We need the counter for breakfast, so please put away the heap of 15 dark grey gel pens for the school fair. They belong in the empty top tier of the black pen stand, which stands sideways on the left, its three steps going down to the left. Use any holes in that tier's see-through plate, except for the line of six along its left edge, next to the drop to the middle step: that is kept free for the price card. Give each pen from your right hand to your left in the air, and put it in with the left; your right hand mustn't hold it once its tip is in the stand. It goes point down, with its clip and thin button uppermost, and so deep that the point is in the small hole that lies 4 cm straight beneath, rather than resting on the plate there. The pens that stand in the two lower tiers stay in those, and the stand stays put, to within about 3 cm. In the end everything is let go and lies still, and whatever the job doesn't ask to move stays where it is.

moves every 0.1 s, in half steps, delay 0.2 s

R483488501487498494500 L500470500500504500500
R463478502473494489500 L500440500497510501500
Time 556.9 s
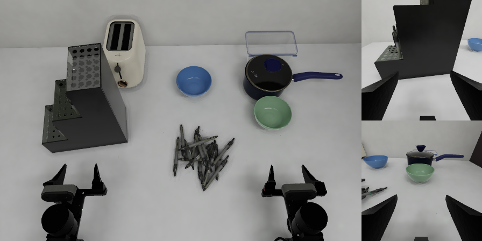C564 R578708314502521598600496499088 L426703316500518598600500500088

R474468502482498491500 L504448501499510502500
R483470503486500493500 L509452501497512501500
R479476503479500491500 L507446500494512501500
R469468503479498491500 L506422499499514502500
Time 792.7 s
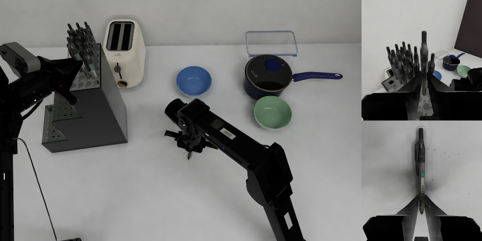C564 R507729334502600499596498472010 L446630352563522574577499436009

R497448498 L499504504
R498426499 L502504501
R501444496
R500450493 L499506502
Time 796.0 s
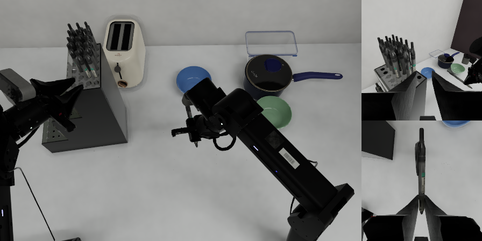C564 R508681328468592522592524532010 L449631335564522574577492436025

R492448490528466512491 L555510465478494478500
R491448489531468511491 L557514469478494478500
R489446491531468511491 L558514471480494477500
R488444492533468512491 L557512473481494478500
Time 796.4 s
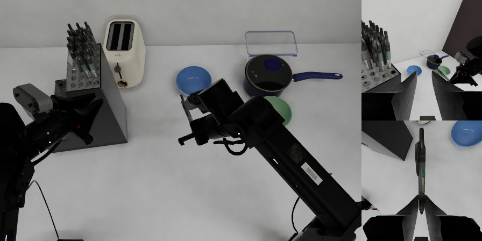C564 R508672325458586529582523553010 L461633327567523571574473439025

R487444494534470511491 L556512477481492478500
R483442496534470511491 L556514482481492478500
R474446502535472509491 L557518487481492478500
R467448509535472509491 L558520493481492478500
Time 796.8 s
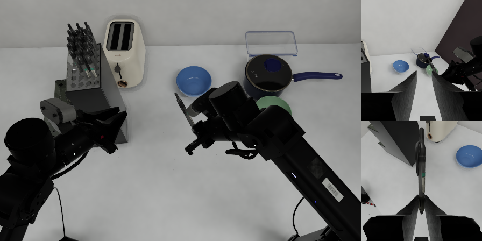C564 R507663323448578535571516568010 L472636322568523569571458444025

R474464509524482507491 L553518500485492480500
R486478507513490506491 L544518506485494483500
R492490504507496504491 L534514506488494485500
R493490503504498505491 L518506505494496491500
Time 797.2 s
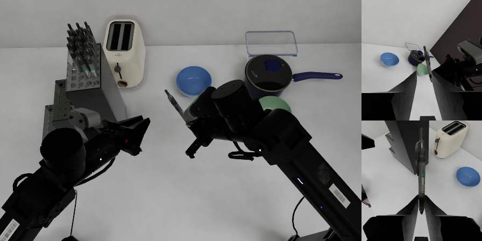C564 R504657324441571540561507579010 L485642321570523568566441453025

R493490503 L513504506496496492500
R493492503 L516506506497496493500
R496492502 L517508507494498494500
R497494501 L514506507496498495500
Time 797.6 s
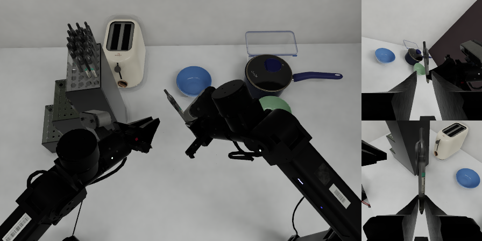C564 R503656324440570540561506579010 L489644321570523568563436457025

L511504505497498493500
L511502505499498494500
L511504505498498496500
L511504505498498496500
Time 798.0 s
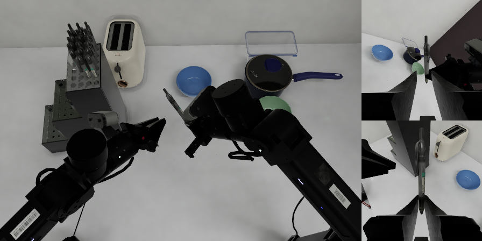C564 R503655324440569540560507579010 L492646322570523567561432459025

L505502503
hold
L499496502
L499496502
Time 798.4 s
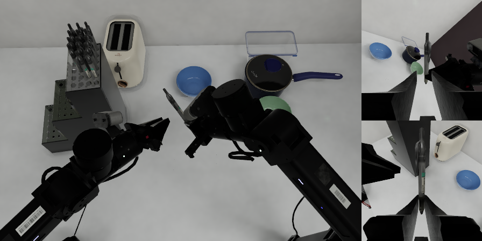C564 R503655324440569540560507580010 L493647323570523567560431460025

L499496502
hold
hold
L523502513501502503500
L547506527
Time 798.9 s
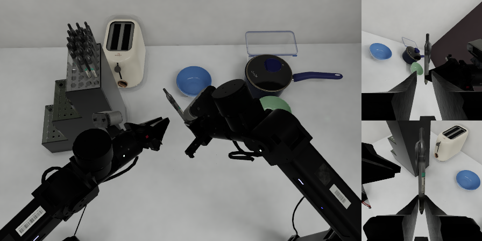C564 R503655324439569540560507580010 L493647323570523568560431461025

L545510530
L528508526
L515500517
L509496511
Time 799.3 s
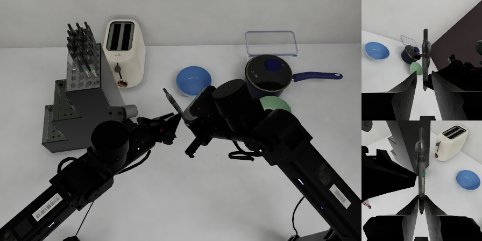C564 R503655324439569540560507580010 L501649328570525567561431461025

L504498505502500501475
L502498501502500501475
L500498500502500501488
L499500502502500501491
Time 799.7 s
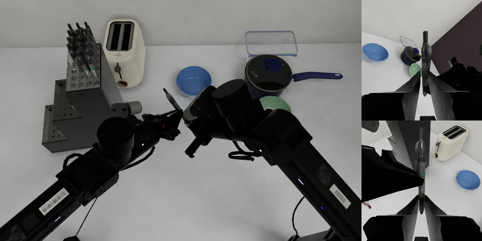C564 R503655324439569540560507580010 L502649329571524567561431460010

L499500502502500501491
L499500502501500503491
R500502500500500500514
R500502500500500500513
R500504500500500500509
hold
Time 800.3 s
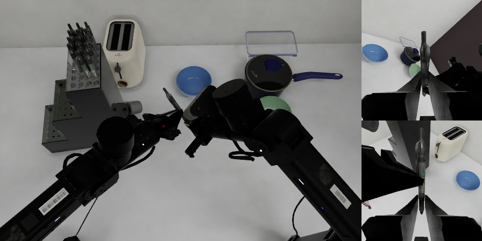C564 R503655324439568541560506580021 L502648329570524567561432460009

hold
hold
R510488492 L489492509
R522476486 L478484519
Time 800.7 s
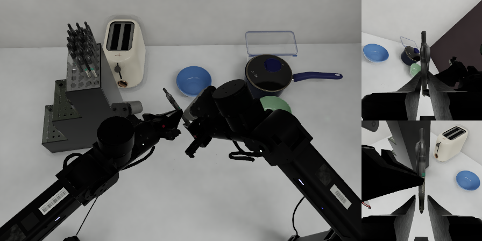C564 R503655324439568540560506580021 L502649329570524567562432460009

R533474479 L468460515507502504491
R537480477 L468444508514504512491
R537488477 L468436500515506517491
R537498477 L462442503517506518491
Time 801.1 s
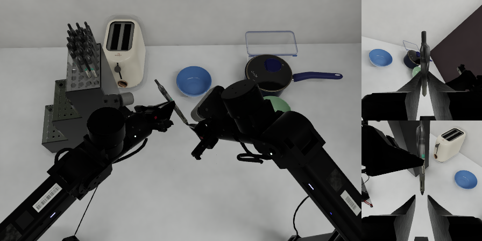C564 R508651321439568541560506579021 L496642333568523569564436458009

R540508476 L455450506515506520491
R539514478 L454456508514506522491
R526510486 L470472502510506514491
R527514485 L467476502510506514491
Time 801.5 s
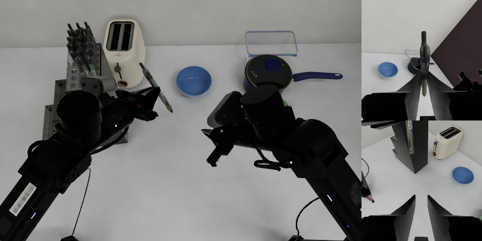C564 R515651318439568541561506579021 L487629335567523571570449450009

R535522480 L458470505510506517491
R537520481 L452462507513504516491
R519508489 L452468504513506516491
R503502495 L447476503512508518491
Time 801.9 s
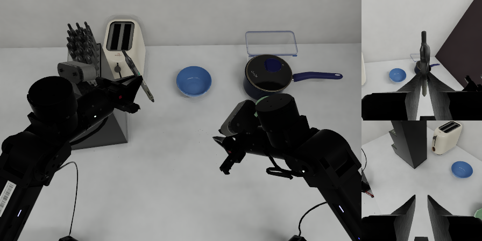C564 R522654314439568541561507579021 L478622337565523573574460446009

L440484503514508519491
L437488504514508519491
L438498502514508519491
L437504501515508517491
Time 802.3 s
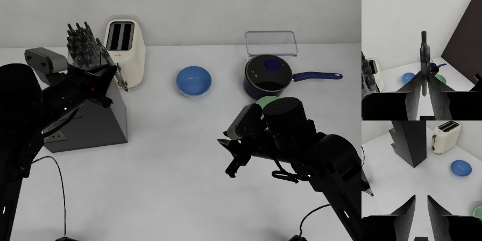C564 R522654314439568541561506579021 L465617339563524574577474442009

L437512501515508517491
L440514500515508517491
L439518505515508517491
L442520507513508516491
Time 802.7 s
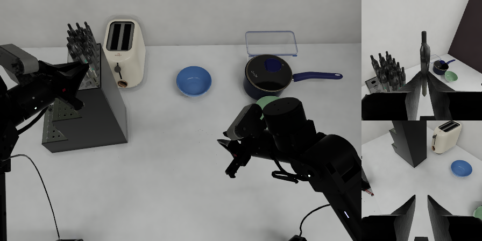C564 R522654314439568541560507579021 L451618340561524575579489440009

L468514505508508510491
L483514515504506505491
L484514523502506501492
L484514528
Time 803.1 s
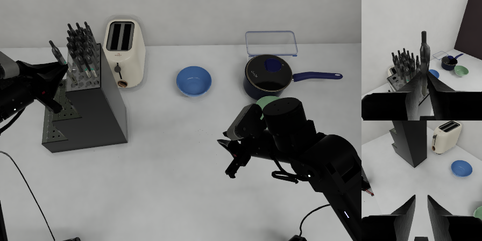C564 R522654314439568541560507580021 L442621342561524576578499438009

L491508518
L504504512
L511500512
L512504515
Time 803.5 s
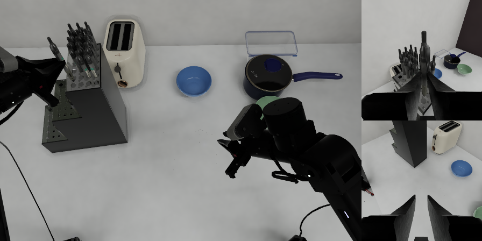C564 R522654314439568541560507580021 L439624347561525575578499437009

L509506516
L507508514
L508506513
L508508513
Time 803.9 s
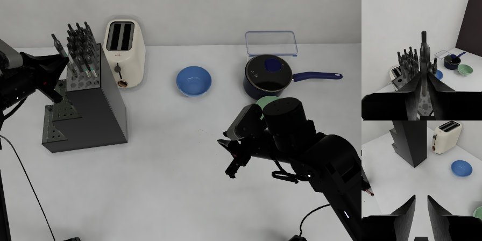C564 R522654314439568541560507580021 L440625350561524575577500437009

L508506510
L504504505
L503502502
hold
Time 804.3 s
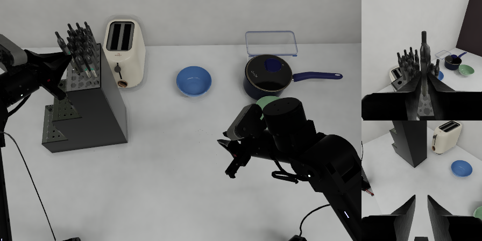C564 R522654314439568541560507580021 L441625352561524575577500437009

hold
hold
hold
hold
hold
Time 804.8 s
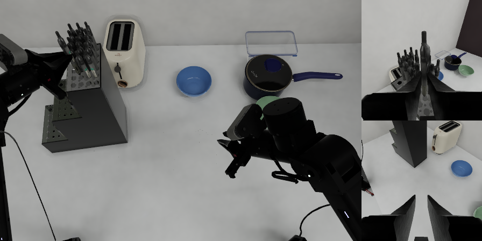C564 R522654314439568541560507580021 L441625352562524575577500437009

L499512497
L499522494
L498522496
L499516497
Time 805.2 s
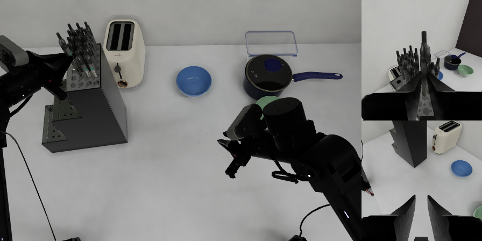C564 R522654314439568541560507580021 L442628352562525574577498436009

L498508499
L498504499
L496504502
L496504507
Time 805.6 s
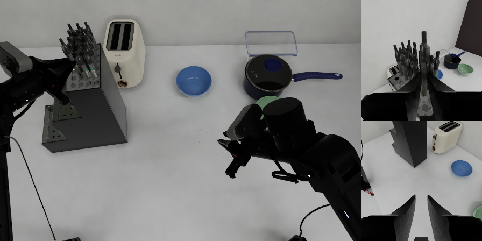C564 R522654314439568541560507580021 L442630352562524574577499436009

L494502501
L492502494
L496504492
L504504491
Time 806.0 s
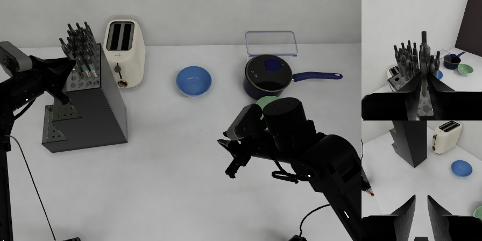C564 R522654314439568541560507580021 L442630352563524574577499436009

L502502497
L496502502
L499504502
L502504501
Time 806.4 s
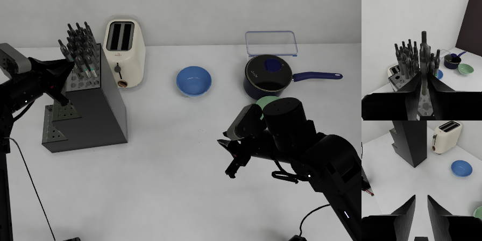C564 R522654314439568541560507580021 L441630351562524575577499436009

L503514499
L503524499
L500516500
L499512502
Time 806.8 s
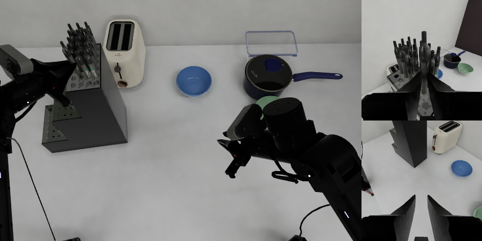C564 R522654314439568541560507580021 L442633351562524574577498436009

L497512501
L497516501
L500512500
L500510500
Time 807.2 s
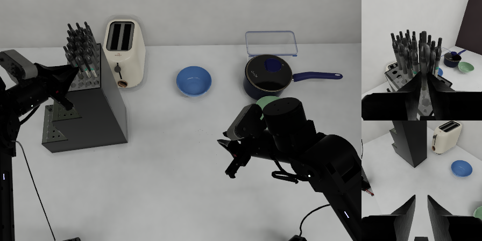C564 R522654314439568541560507580021 L442637351563525574577498436009

L497512501
L497512501
L497506501
L500500500
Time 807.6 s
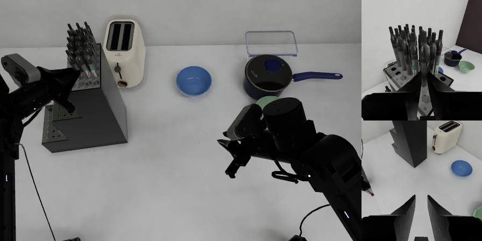C564 R522654314439568541560507580021 L442639352562524574577498436009

hold
hold
L498498499500500500514
L498498499500500500509
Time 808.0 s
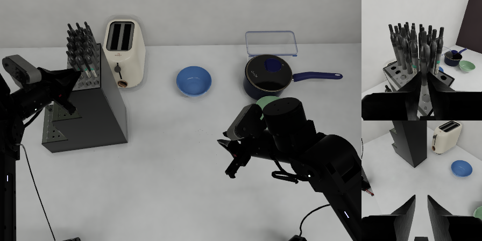C564 R522654314439568541560507580021 L442639352562524574577499436009

L498498499500500500506
hold
hold
hold
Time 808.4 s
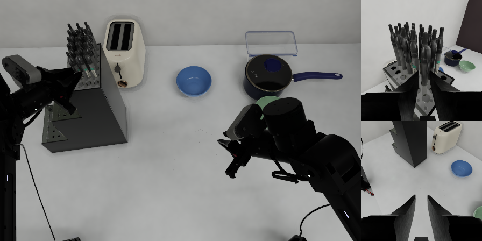C564 R522654314439568541560507580021 L442639352562524574577499436018

L496498492
L488496485
L481490475
L476486467
L472476459
L468468454
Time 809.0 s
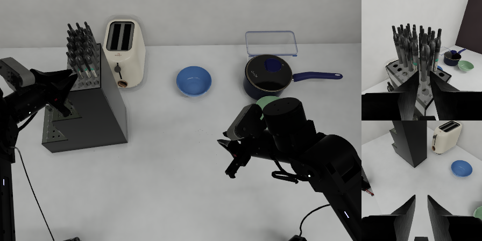C564 R522654314439568541560507580021 L439638348562524574577498436018

L468464454
L472464455
L485480473
L498498489
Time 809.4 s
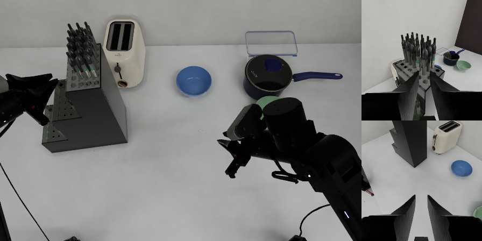C564 R522654314439568541560507580021 L431629339561523575578500437018

L501506498
hold
hold
hold
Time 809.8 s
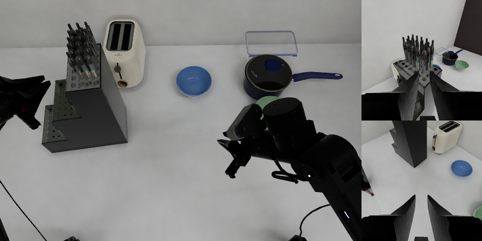C564 R522654314439568541560507580021 L430628338562524575577499436018

hold
hold
hold
hold
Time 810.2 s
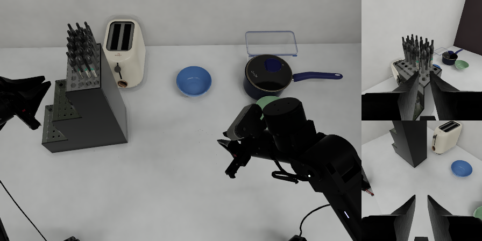C564 R522654314439568541560507580021 L431629338562524575577499436018

hold
hold
hold
hold
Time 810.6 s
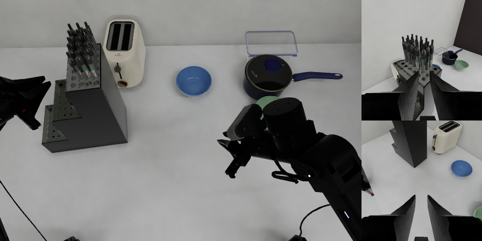C564 R522654314439568541560507580021 L431629338562524574577499436018

hold
hold
hold
hold
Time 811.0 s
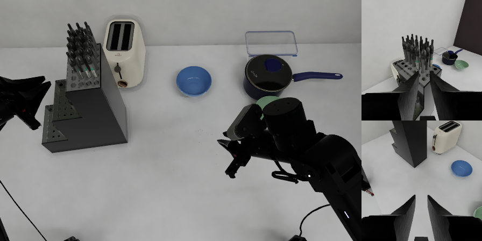C564 R522654314439568541560507580021 L431629338562524574577499436018

done
